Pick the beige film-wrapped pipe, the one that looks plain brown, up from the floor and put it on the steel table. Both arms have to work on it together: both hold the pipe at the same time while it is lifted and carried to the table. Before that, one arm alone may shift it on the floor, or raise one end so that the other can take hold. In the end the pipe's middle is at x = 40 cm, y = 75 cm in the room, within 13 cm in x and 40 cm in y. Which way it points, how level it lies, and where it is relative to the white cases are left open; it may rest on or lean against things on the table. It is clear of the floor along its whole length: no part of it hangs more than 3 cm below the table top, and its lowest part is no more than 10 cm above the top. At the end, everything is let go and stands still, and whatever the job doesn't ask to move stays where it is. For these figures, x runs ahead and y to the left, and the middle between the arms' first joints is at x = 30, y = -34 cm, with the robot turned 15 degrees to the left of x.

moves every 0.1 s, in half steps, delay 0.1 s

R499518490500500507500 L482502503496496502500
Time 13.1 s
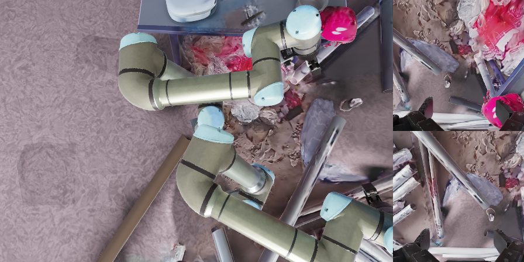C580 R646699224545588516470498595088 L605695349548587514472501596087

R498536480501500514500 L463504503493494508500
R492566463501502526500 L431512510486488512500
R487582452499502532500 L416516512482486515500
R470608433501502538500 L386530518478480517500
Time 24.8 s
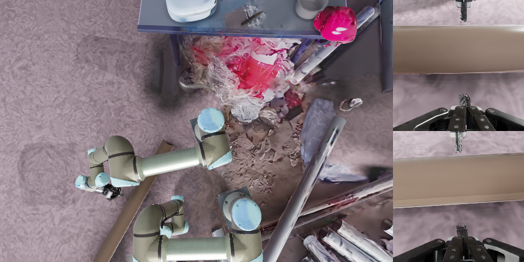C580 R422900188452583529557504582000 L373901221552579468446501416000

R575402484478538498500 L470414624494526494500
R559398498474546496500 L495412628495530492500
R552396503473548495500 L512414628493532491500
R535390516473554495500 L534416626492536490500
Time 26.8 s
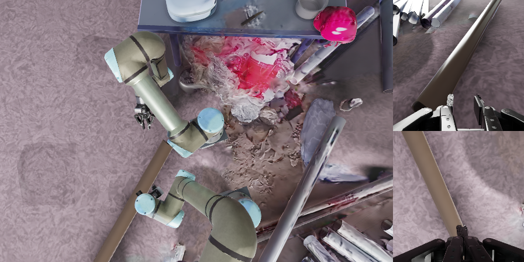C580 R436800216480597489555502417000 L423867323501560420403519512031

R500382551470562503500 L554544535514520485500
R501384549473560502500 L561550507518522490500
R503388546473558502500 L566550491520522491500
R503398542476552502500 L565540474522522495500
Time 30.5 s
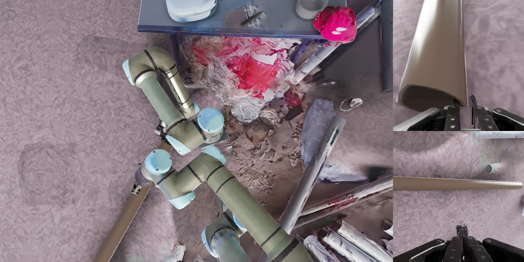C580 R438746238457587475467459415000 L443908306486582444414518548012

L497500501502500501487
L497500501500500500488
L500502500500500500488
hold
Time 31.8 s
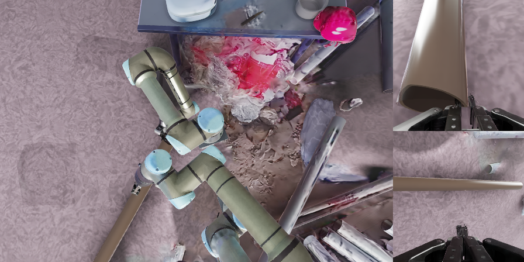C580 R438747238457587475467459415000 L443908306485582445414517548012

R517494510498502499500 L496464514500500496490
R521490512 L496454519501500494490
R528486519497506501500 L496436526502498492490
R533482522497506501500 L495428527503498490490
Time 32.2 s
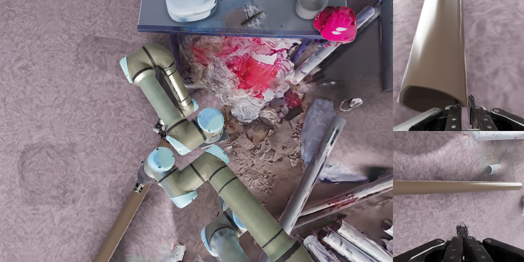C580 R442745240457587474465458416000 L442900310488583445414519548011

R545478530497508501500 L496410535503498488490
R553476532496508500500 L496400537504498486490
R559472538497510501500 L497392540504498486490
R560472536496510500500 L498394538504500486490
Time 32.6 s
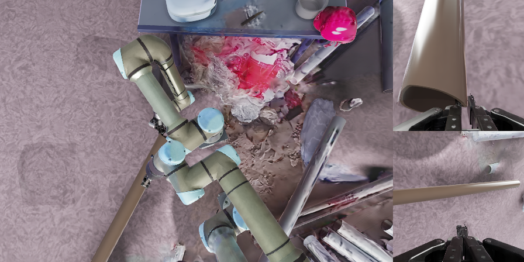C580 R451742246456586474461456419000 L441883316496585447415525547011

R565472539497512501500 L501394538502500485490
R567470540497512501500 L503394537501500482490
R572468543496514502500 L508394537502500480490
R575466545495514501500 L511392537502502480490
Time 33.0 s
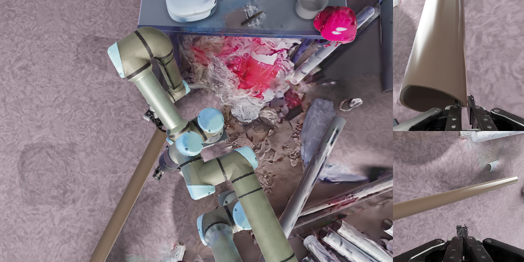C580 R462738252454586476455454423000 L441866323503585448418532547011

R580466550495516501500 L515392537501504479490
R581466551496516502500 L517394538501504479490
R585466556496516502500 L520394540500506477490
R588466560495518504500 L523394539501506475490
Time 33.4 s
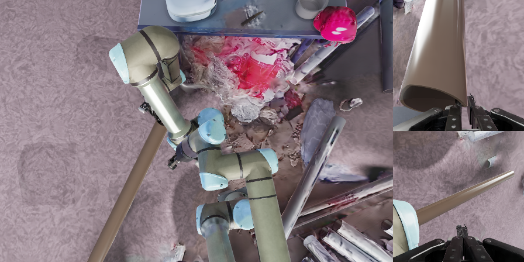C580 R479731262450584478448451431000 L445844330515584448425544549011

R589466565497518505514 L525394540499506474490
R589468570496520507505 L525396540499506474490
R583468576496518511509 L525396543498508473490
R579470582495520513500 L525396543498510473490
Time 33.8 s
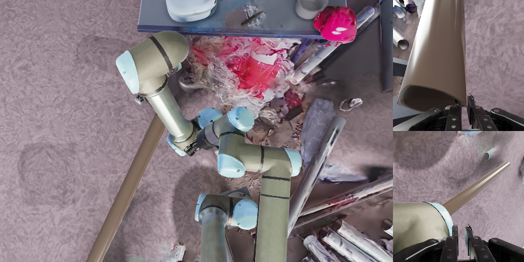C580 R495725274445581481442446439006 L449824337527580446435556551011

R568476592495518516510 L525396543497510470490
R560482602495520516506 L525396543497510470490
R547492612497518521511 L527398544496510467490
R539496621496518523506 L529396545495512466490
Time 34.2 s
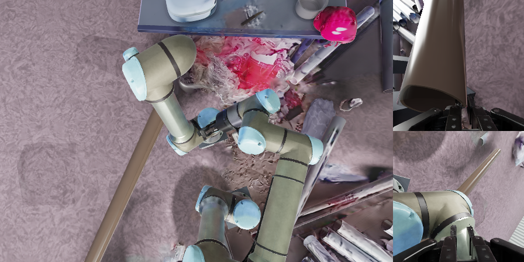C580 R505722290436575485441439447016 L453808344536573442449567553011

R527508630496518526512 L529398545494514464490
R519516635495518527507 L529396545494514464490
R505526639494518529510 L530398544492516463490
R498528643494516529500 L533398543490518462490
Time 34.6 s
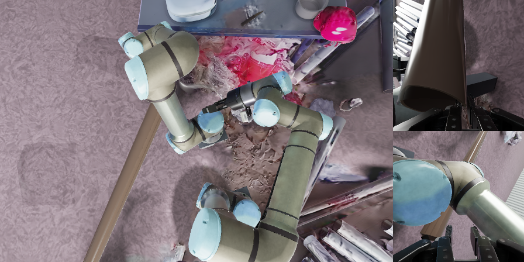C580 R510725317421561492448427456028 L459786353547560435473580554011

R481522647496516526500 L535400542490520462490
R472514651497516521500 L537400543491520460490
R453494652497514517500 L541404544490520462490
R443480650497514512500 L543408545489522461490
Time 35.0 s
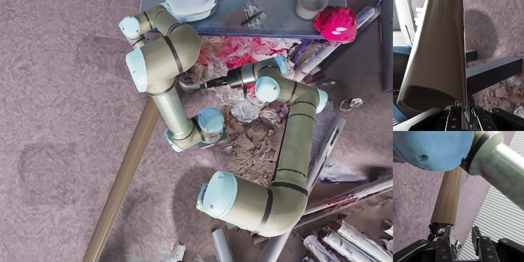C580 R505728345413549499455418464032 L466768361551543425501586550011

R429472623499510509500 L545420541490520466490
R422476598499510506500 L545430538491518469490
R423488561500504504500 L541446532493514477490
R429500541 L537454527493512480490
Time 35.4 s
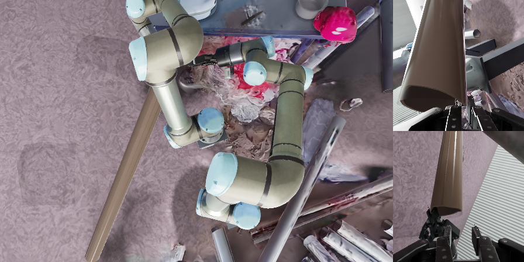C580 R491724364411545504457416467032 L474754368548528417524587544011

R448508517 L528468519497508486490
R459508510 L523476516497506489490
R480506502 L511490509499504495490
R490504501 L504496505
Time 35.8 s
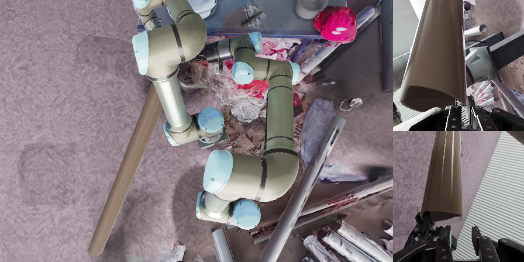C580 R483725366410544504457416466032 L478750371546524415532586541011

hold
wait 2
R491502507
R483504513
R466508522500502500500
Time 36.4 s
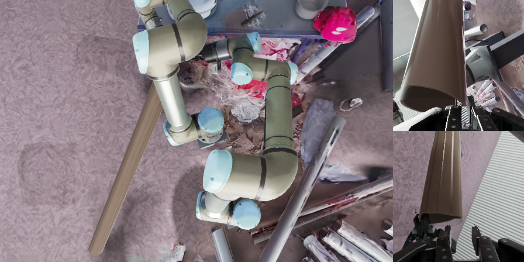C580 R482726367410544504457416466032 L478750372546523414532585541011

R457510525
R449516523
R449522518497502501500
R454522507
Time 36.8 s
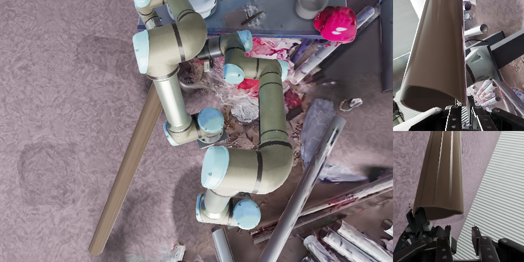C580 R474728371410544505457416467032 L478750371546523414532585541011

R460522497
R468520488
R476520486
R481516484
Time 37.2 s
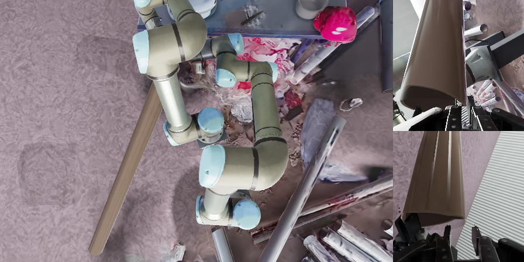C580 R468732371410544505457416468032 L478750371546523414532585541011

R487512483
R489508487
R493504489
R496500495
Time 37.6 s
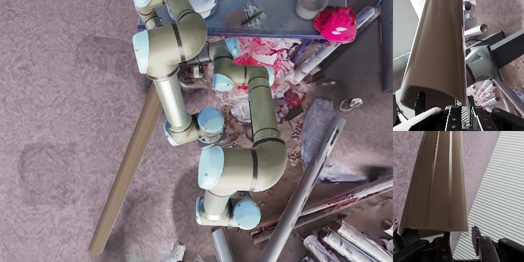C580 R465735368410544505457416468032 L478750371546523414532585541011

R498498496
R498496499503500499468
R498496499503500499468
R499496497500500500470
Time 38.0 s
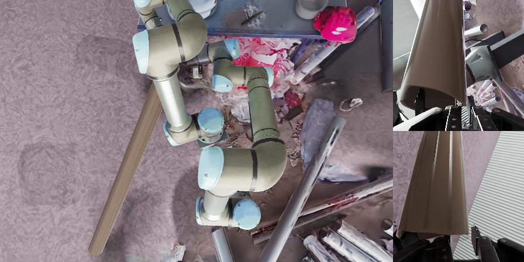C580 R465734368410544505457416467016 L478750372546523414532585541011

R501500498498500499484
R503502499498500499488
R503502499501500498488
R503502499501500498488
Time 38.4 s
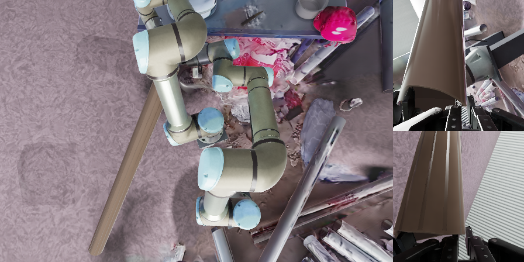C580 R465734367410544505457416468012 L478750372546523415532585541011

hold
hold
hold
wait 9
L501498498500500500520
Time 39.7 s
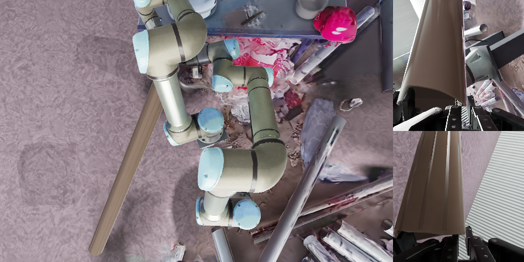C580 R465734367410544505457416468012 L478750372546523415532585541011

L501498498500500500520
L501498498500500500520
L500498500500500500512
hold
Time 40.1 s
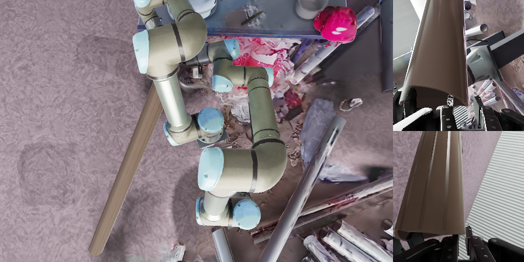C580 R465735367411545505456416468012 L478750371546523414532585541031

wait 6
L496498507
L492496514
L486494527
L482492534
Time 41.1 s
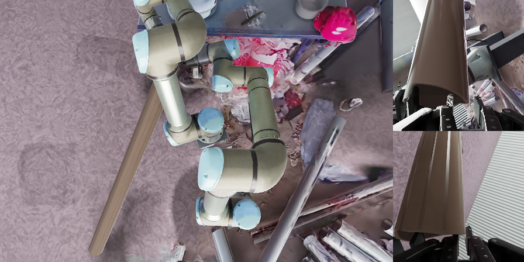C580 R465735367411545505456416468012 L477749374546524415532585541031

L475490546
L472486551
R497500505 L441458544500488512500
R497502510498500496490 L416430531501474522500
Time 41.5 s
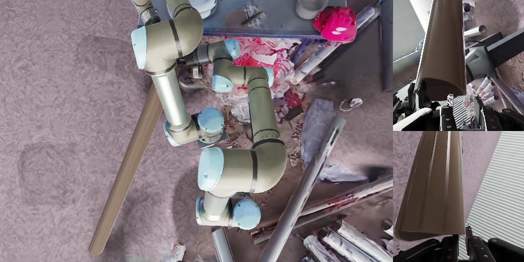C580 R465735367411545505456416468012 L472746382547524415531586541031

R493502515496502495490 L395410493499460532500
R492506516495502492490 L399408463497454536500
R490506520495504492490 L405410429491450541500
R491508523495504492490 L410412418489448545500
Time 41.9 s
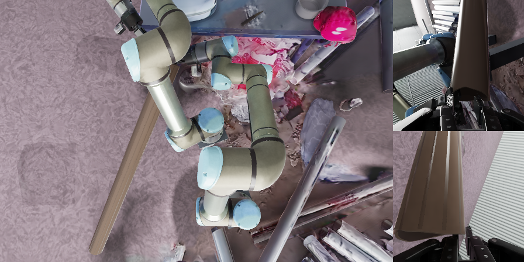C580 R464735370413548505452417470012 L452728378562537430497589545031

R489508526493506489490 L416436407479450546500
R487510529491506488490 L417456406472450546500
R483512536490510482490 L423502414460458544500
R484518539490512482490 L424532424452464541500
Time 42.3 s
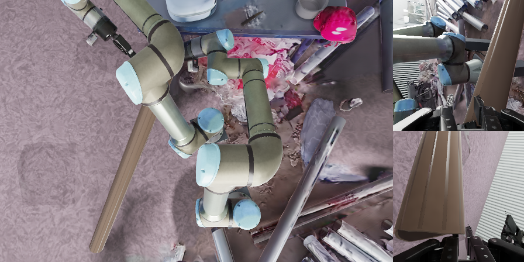C580 R462736375417555506445420477012 L437719361569546444459588523031

R482520541487514478490 L430576442442474538500
R486522543486514477490 L434598451439478536500
R489528542483516474490 L440614459435482534512
R491532541483518474490 L445614460435484534512
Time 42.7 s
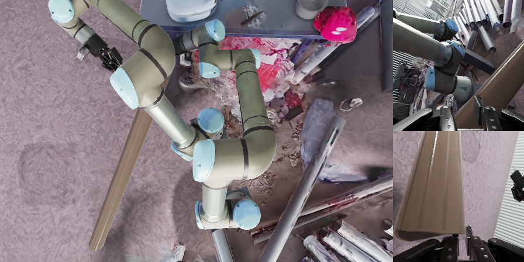C580 R459740383427568508432428489012 L424735351567541438438577483032

R495538539481520473490 L451608461437484535520
R498540538483520474490 L456600460440484534510
R504544535481518473490 L464592459442482535518
R508546533480518474490 L466588459443482533509
